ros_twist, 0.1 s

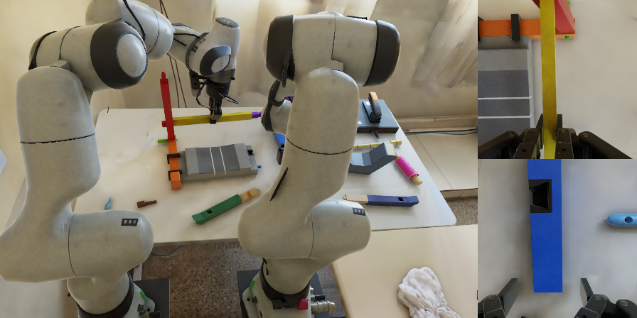R 434 -355 19, -2 0 -100, 11 -99 0, 74. L 581 -75 131, 1 10 -99, 100 6 1, 15. Camera -317 -1 922, 66 -13 -74, -12 -99 7

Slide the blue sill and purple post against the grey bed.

right_twist: {linear: {x: 0.005, y: 0.002, z: -0.001}, angular: {x: 0.00, y: 0.00, z: 0.00}}
right_gripper: {position: 0.074}
left_twist: {linear: {x: 0.000, y: 0.000, z: 0.000}, angular: {x: 0.00, y: 0.00, z: 0.00}}
left_gripper: {position: 0.000}
